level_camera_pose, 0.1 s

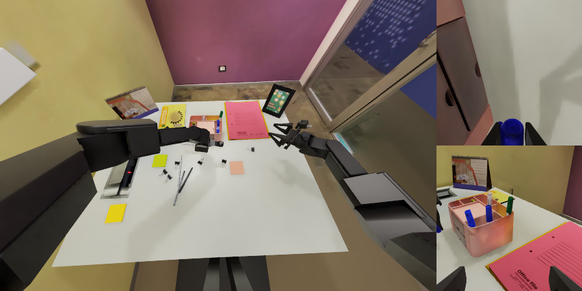R 258 462 349, -82 7 57, 57 0 82, 60. L -93 602 347, -14 94 32, -10 31 -94, 17. Base. Camera 661, 0 87 50, 100 0 0
R564616337418507557557500582060 L477650337486594532490531406017 B500500500

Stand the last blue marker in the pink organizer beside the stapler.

L476635340494596529501529404002
